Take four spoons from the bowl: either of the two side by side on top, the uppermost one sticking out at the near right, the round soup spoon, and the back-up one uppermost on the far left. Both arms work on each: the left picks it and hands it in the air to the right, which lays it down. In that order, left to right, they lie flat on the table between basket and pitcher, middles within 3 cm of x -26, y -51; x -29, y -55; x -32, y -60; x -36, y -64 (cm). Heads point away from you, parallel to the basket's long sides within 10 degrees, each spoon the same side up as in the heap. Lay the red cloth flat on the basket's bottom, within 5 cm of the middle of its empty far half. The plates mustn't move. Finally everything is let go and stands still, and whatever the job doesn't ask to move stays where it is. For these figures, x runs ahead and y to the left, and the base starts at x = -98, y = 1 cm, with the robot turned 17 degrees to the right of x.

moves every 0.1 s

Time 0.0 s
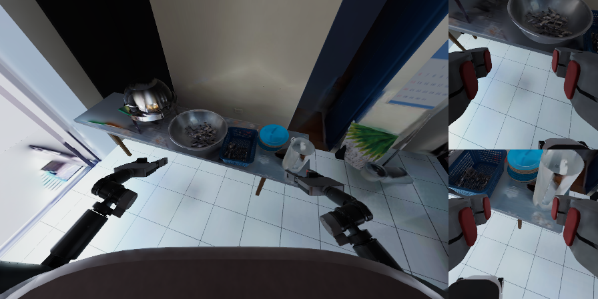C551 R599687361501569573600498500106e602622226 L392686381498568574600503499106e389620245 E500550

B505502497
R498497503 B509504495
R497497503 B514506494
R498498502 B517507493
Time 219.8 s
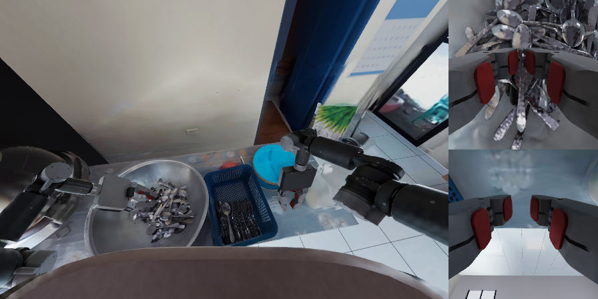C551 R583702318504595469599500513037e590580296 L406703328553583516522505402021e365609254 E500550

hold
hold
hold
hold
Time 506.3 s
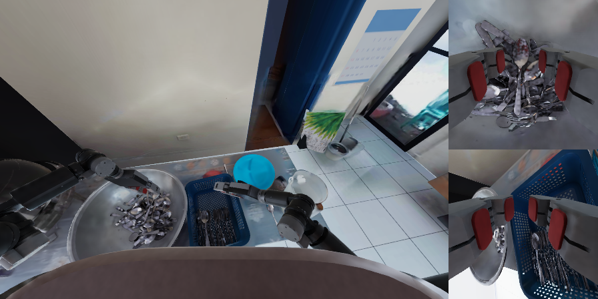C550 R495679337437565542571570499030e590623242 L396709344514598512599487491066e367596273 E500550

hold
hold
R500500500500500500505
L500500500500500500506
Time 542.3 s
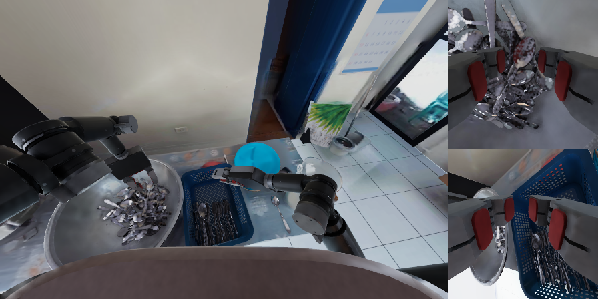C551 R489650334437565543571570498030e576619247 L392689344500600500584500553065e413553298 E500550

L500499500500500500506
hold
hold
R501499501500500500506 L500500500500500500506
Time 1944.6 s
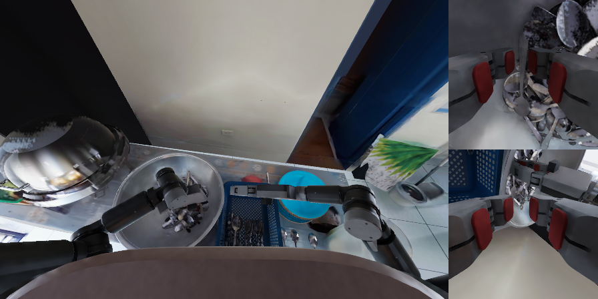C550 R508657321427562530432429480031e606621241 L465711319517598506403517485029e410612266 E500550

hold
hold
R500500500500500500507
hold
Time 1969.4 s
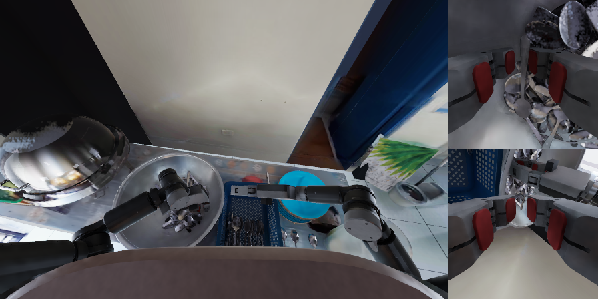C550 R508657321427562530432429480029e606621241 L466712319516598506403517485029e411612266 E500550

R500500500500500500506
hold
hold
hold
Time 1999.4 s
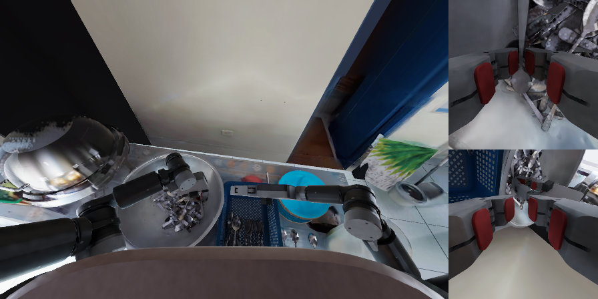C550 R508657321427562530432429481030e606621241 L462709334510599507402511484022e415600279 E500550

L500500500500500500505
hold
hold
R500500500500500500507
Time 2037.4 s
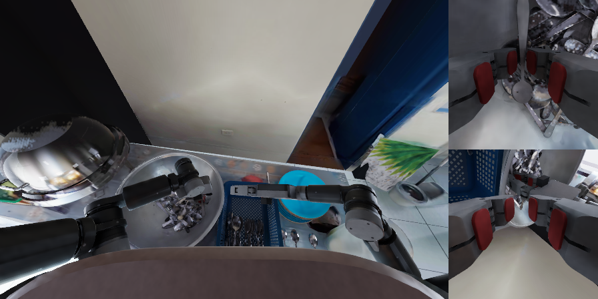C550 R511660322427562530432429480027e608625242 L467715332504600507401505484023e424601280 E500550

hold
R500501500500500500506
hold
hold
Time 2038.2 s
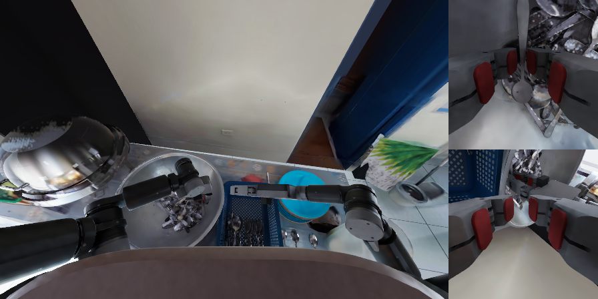C550 R511660322427562530432429480031e608625242 L467715332504600507401505484023e424601280 E500550

hold
hold
hold
hold
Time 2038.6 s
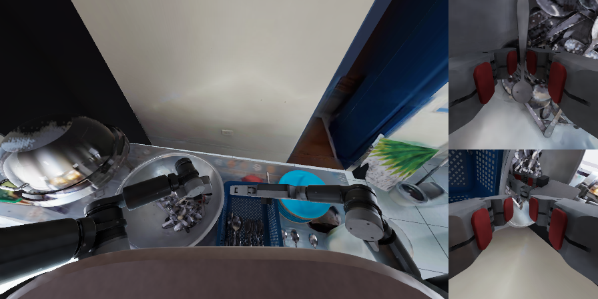C550 R511660322427562530432429480030e608625242 L467715332504600507401505484023e424601280 E500550

hold
hold
R500500500500501500505
hold
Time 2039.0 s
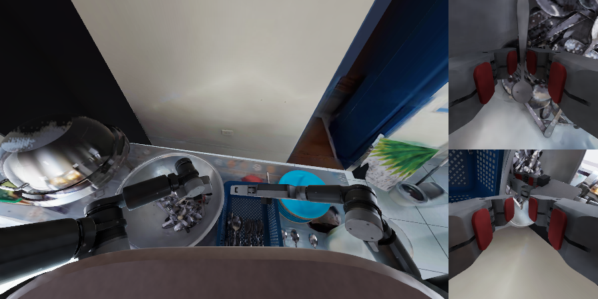C550 R511660322428562531432430480027e608625242 L467715332504600507401505484023e424601280 E500550

hold
R500501500500500500506
hold
hold
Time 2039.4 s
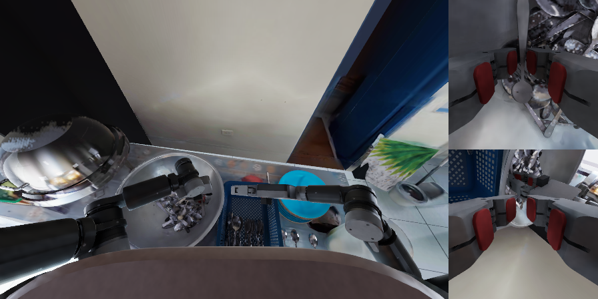C550 R511660322427562531432430480028e609625242 L467715332504600507401505484023e424601280 E500550

R500500500500500500506
hold
hold
R500501500500500500505
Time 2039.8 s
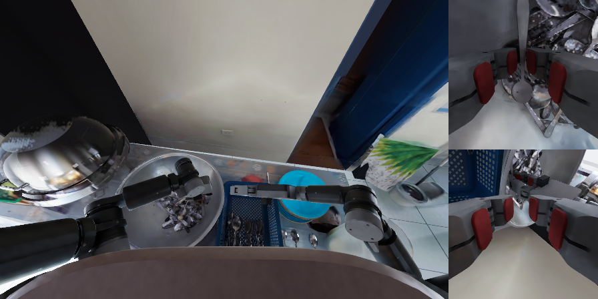C550 R511660322428562531432430481032e609625242 L467715332504600507401505484023e424601280 E500550

hold
hold
hold
R501501500500500500505
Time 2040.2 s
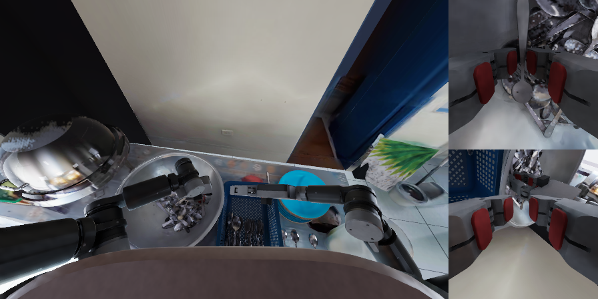C550 R511660322428562531432430481031e609625242 L467715332504600507401505484023e424601280 E500550

hold
hold
R500501500500500500506
hold
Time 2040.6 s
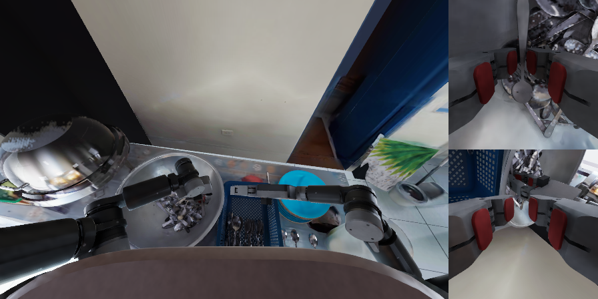C550 R511660322428562531432430480031e609625242 L467715332504600507401505484023e424601280 E500550

hold
R500500500500500500506
hold
hold
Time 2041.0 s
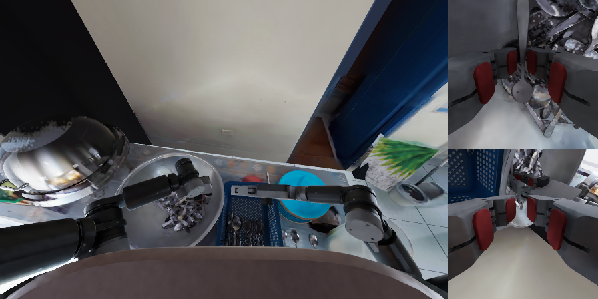C550 R511660322428562531432430480029e609625242 L467715332504600507401505484023e424601280 E500550

R500501500500500500505
hold
hold
hold
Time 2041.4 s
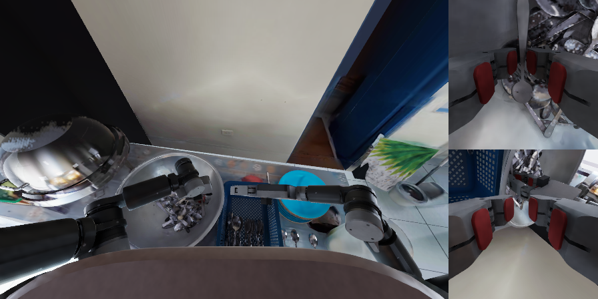C550 R511660322428562531432430480031e609625242 L467715332504600507401505484023e424601280 E500550

hold
hold
L501501499
R500501500500500500506 L501501498
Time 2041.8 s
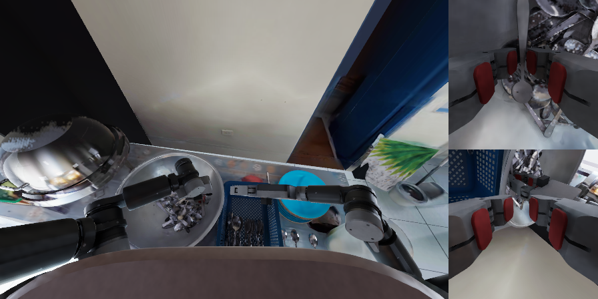C550 R511660322428562531432430480031e609625242 L467715331504600508401505484023e424601280 E500550

L500501498
L500501498
R500500500500500500505 L501501497
L501501497e501506494
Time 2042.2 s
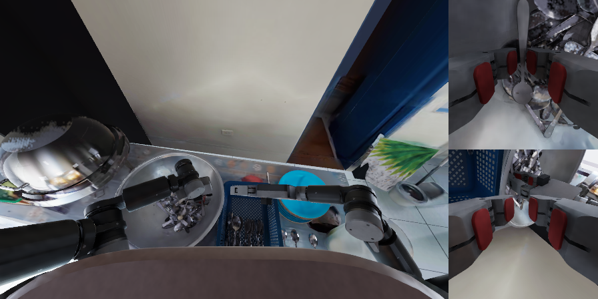C550 R511660322428562531432430480028e609625242 L468715331504600508401505485023e423602279 E500550

L500501497e501506494
R500501500500500500507 L501501497
L501501498
L501501498
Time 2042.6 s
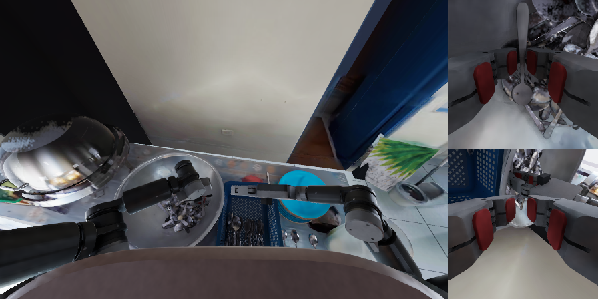C550 R511660322428562531432430480029e609625242 L468715330504600508401505485023e424603278 E500550

R500501500500500500505 L501501497
L501501497
L501501497
R500500500500500500505 L501501497
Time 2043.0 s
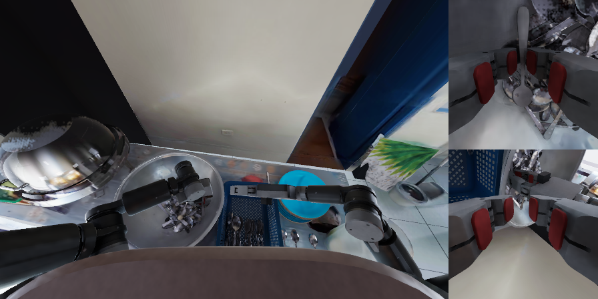C550 R511660322427562531432430480032e609625242 L468715329504600508401505485023e423604277 E500550

L501501498
hold
hold
R500501500500500500505
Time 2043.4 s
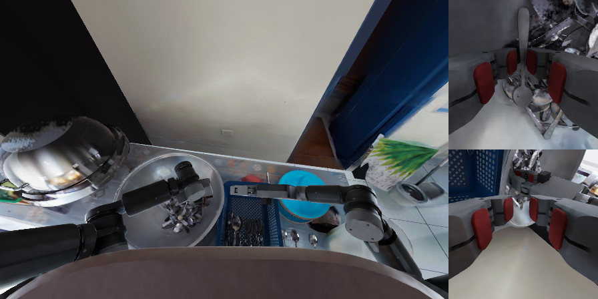C550 R511660322428562531432430480031e609625242 L468715329504600508401505485023e423604277 E500550

hold
hold
R500501500500500500507
hold
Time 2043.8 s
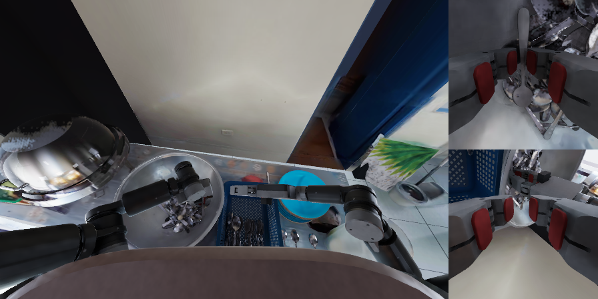C550 R511660322427562531432430480028e609625242 L468715329504600508401505485023e423604277 E500550

hold
R500500500500500500506
hold
L500501499501499500500
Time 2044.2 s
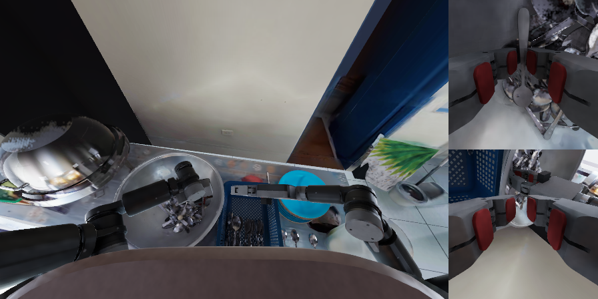C550 R511660322427562531432430480029e609625242 L468715329504600508401505484023e423604277 E500550

R500501500500500500505 L500500498
L499501496
L500501497
R500501500500500500505 L500501497
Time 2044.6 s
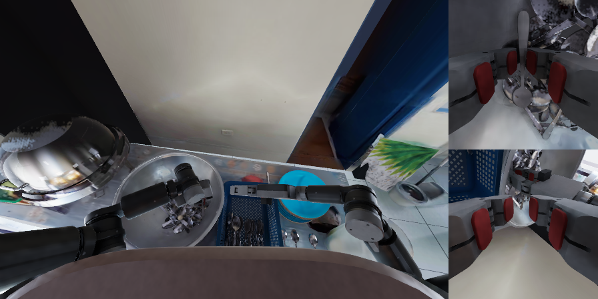C550 R511660322427562531432430480032e609625242 L468715327504600509401506484023e422606275 E500550

L501501498
L500501498
L501500498
L501501498
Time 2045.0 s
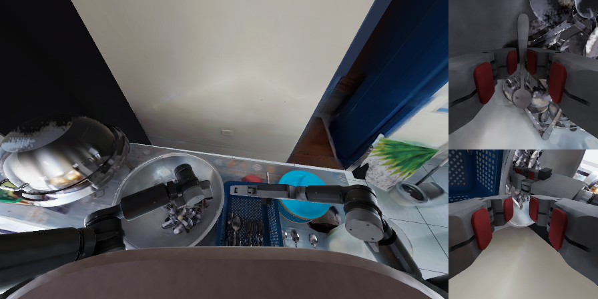C550 R511660322427562531432429480030e609625242 L468715327504600509401506484023e422607275 E500550

L500501498
L501501497
R500500500500500500506 L501501497
L501501498
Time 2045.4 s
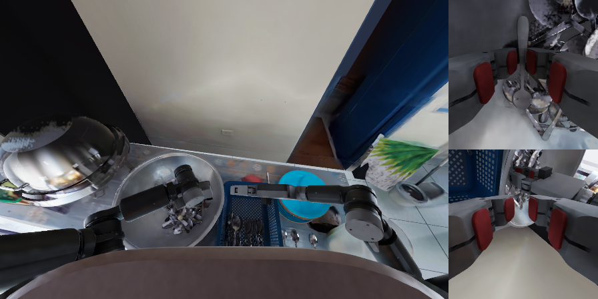C550 R511660322427562531432429480027e609625242 L468715326504600509401506484023e422607274 E500550

L501501497
R500501500500500500507 L501501498
hold
hold
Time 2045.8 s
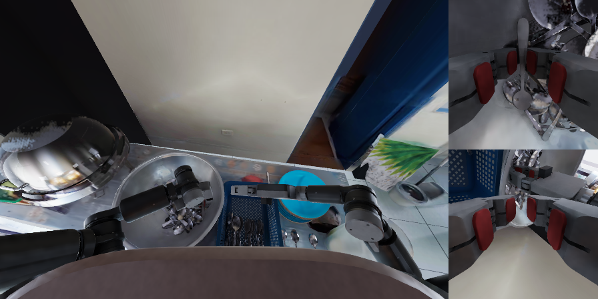C550 R511660322427562531432429480025e609625242 L469715326504600509401506484023e422607274 E500550

R500500500500500500506
hold
hold
hold
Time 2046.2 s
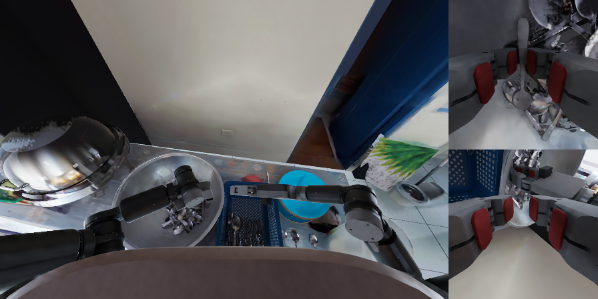C550 R511660322427562531432430480032e609625242 L469715325504600509401506484023e422607274 E500550

hold
hold
hold
R500501500500500500505
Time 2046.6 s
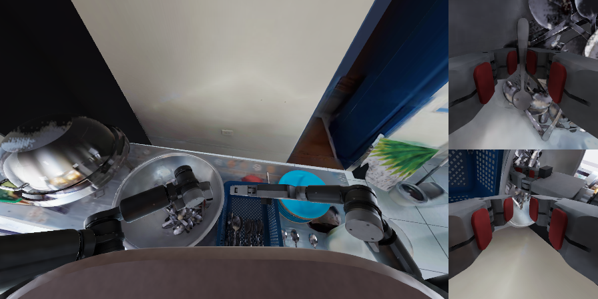C550 R511660322427562531432430480030e609625242 L469715325504600509401506484023e422607274 E500550

hold
hold
hold
hold
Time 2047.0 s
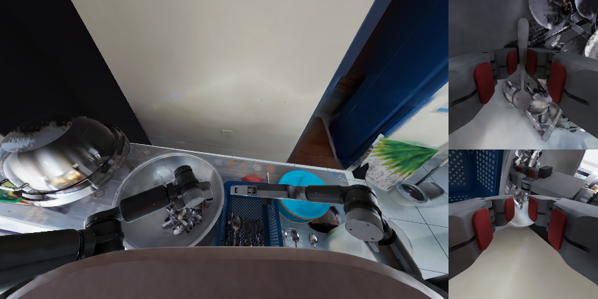C550 R511660322427562531432430480028e609625242 L469715325504600509401506484023e422607274 E500550

hold
R500501500500500500506
hold
hold
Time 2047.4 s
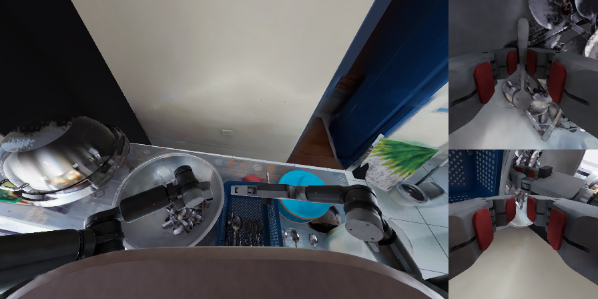C550 R511660322427562531432430480029e609625242 L469715325504600509401506484023e422607274 E500550

R500501500500500500506
hold
hold
hold
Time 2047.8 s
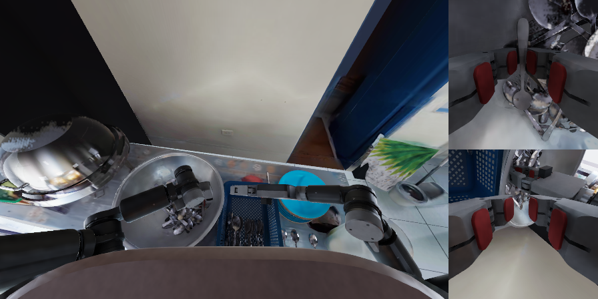C550 R511660322427562531432429480032e609625242 L469715325504600509401506484023e422607274 E500550

hold
hold
hold
R500500500500500500505
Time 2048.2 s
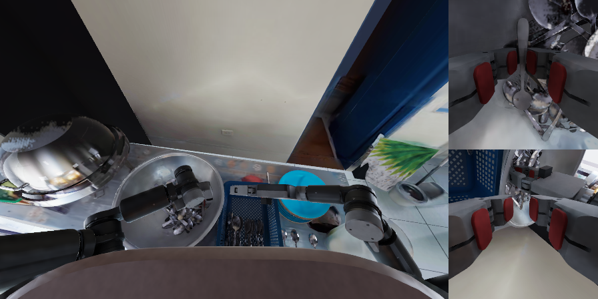C550 R511660322427562531432429480033e609625242 L469715325504600509401506484023e422607274 E500550

hold
hold
R500501500500500500505
hold
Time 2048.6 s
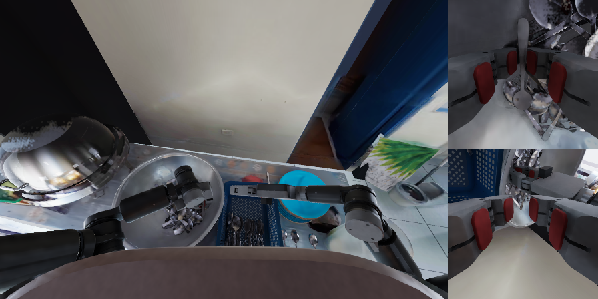C550 R511660322427562531432429480030e609625242 L469715325504600509401506484023e422607274 E500550

hold
hold
R500500500500500500506
hold
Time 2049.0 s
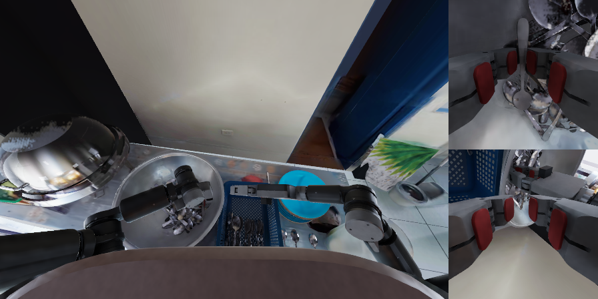C550 R511660322427562531432430480028e609625242 L469715325504600509401506484023e422607274 E500550

hold
R500501500500500500506
hold
hold
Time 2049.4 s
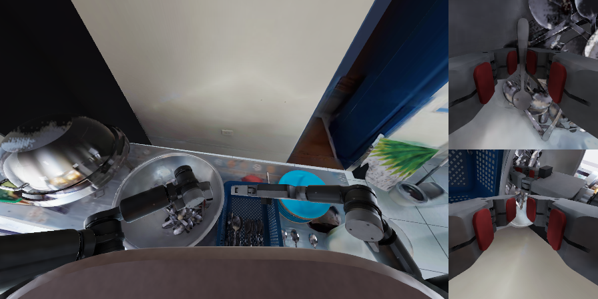C550 R511660322427562531432430480024e609625242 L469715325504600509401506484023e422607274 E500550

R500500500500500500507
hold
hold
R500501500500500500506
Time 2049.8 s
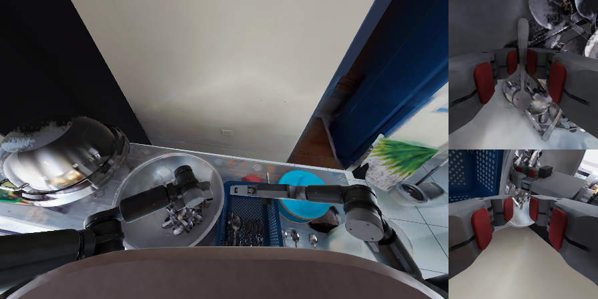C550 R511660322428562531432430480032e609625242 L469715325504600509401506484023e422607274 E500550

hold
hold
R500501500500500500505
hold
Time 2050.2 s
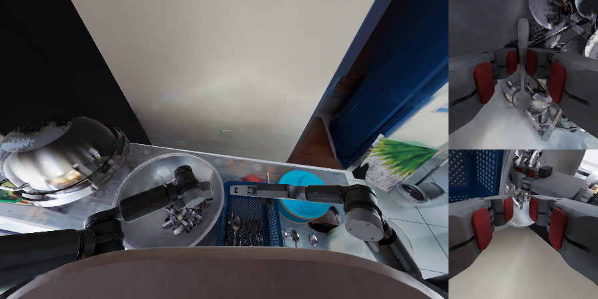C550 R511660322428562531432430480033e609625242 L469715325504600509401506484023e422607274 E500550

hold
hold
R500501500500500500505
hold
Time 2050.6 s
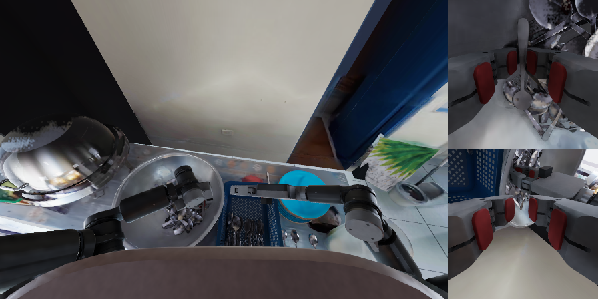C550 R511660322427562531432430480027e609625242 L469715325504600509401506484023e422607274 E500550

hold
R500501500500500500506
R500500500
hold
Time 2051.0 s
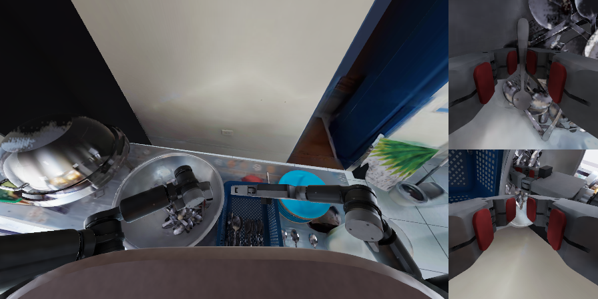C550 R511660322427562531432430480028e609625242 L469715325504600509401506484023e422607274 E500550

R500501500500500500507
hold
hold
R500500500500500500505
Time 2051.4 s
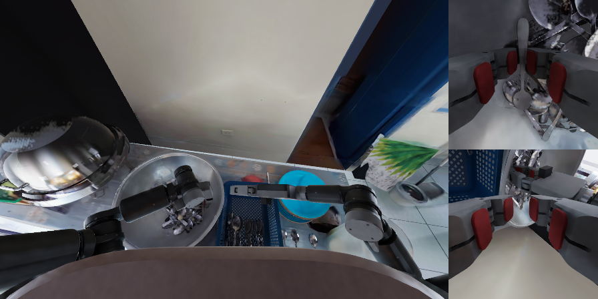C550 R511660322427562531432430480032e609625242 L469715325504600509401506484023e422607274 E500550

hold
hold
R501501500500500500505
hold
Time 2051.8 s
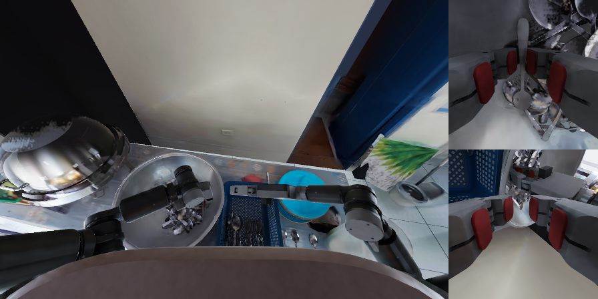C550 R511660322427562530432429480029e609625242 L469715325504600509401506484023e422607274 E500550

L500498500
L500497500
L500497501
L500497502
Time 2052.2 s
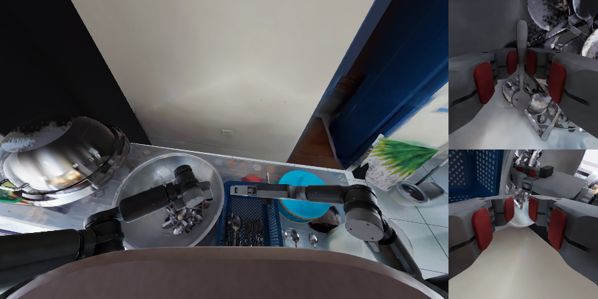C550 R511660322427562530432429480028e609625242 L468715325504600508401505484023e422607274 E500550

L499498504
R500501500500500500506 L499500506500499501500
L499500507
L499500504
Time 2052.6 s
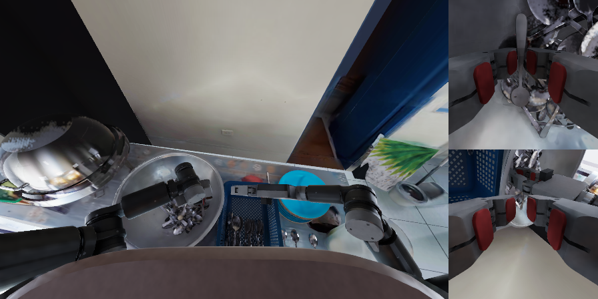C550 R511660322427562530432429480029e609625242 L467714327503600508402504483023e423606276 E500550

R500500500500500500505 L499500504
L499501504
L499501504
R500501500500500500506 L499500504
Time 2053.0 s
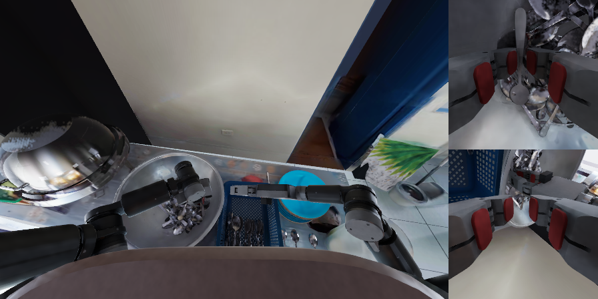C550 R511660322427562530432429480032e609625242 L467714328503600508402504483023e423605276 E500550

L499500504
L500500503
R500500500500500500505 L500500502500499500500
L500501502
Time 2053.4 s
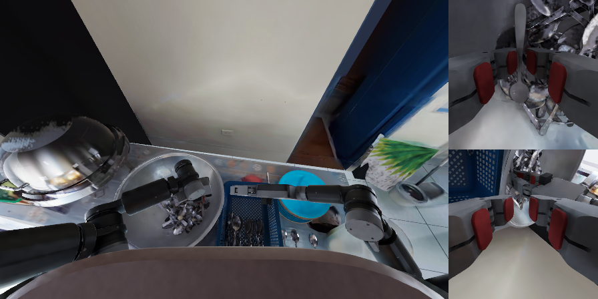C550 R511660322427562530432430480028e609625242 L466714330503600508402504482023e423604277 E500550

L500501503
L500500503
L500500503
L500501502
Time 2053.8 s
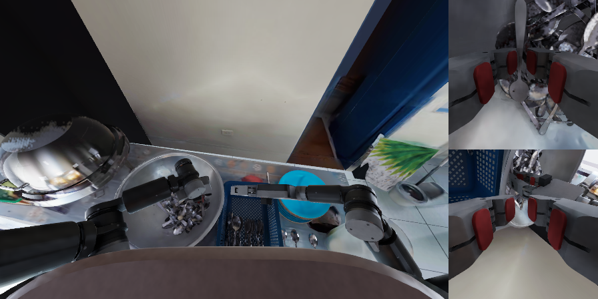C550 R511660322427562530432430480027e609625242 L466714331503600508402504482023e424603278 E500550

L500501502
R500501500500500500506 L499500502
L500500503
L500501503
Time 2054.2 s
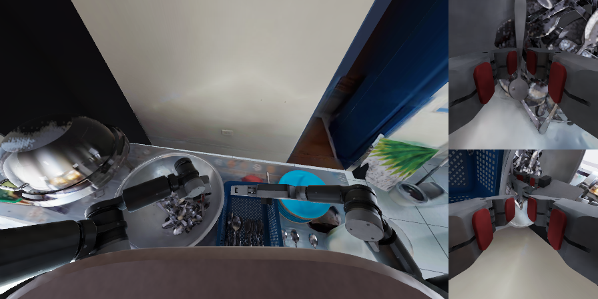C550 R511660322427562530432430480029e609625242 L466714332503600508402504482023e424602279 E500550

R500501500500500500506 L500500502
hold
hold
R500500500500500500506
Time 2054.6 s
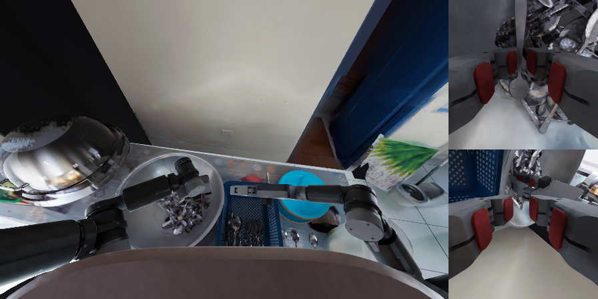C550 R511660322427562530432430480033e609625242 L466714332503600508402504482023e424602279 E500550

hold
hold
hold
hold
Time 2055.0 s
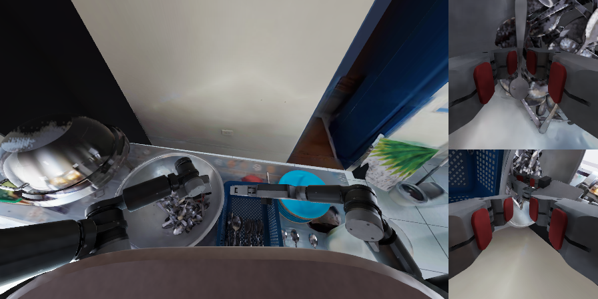C550 R511660322427562530432430480030e609625242 L466714332503600508402504482023e424602279 E500550

hold
hold
R500501500500500500505 L499502501500499500500
L499502501
